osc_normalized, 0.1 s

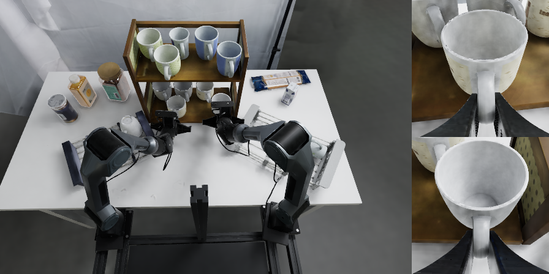R 397 -105 81, 75 1 -66, 0 -100 -2, 13. L 401 94 63, 86 -11 -50, -13 -99 0, 12. Camera -162 -22 900, 49 -2 -87, -2 -100 0

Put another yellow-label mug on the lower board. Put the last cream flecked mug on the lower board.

[0.001, 0.003, 0.003, 0.000, 0.000, 0.000, 1.00, 0.000, 0.000, 0.000, 0.000, 0.000, 0.000, 1.00]
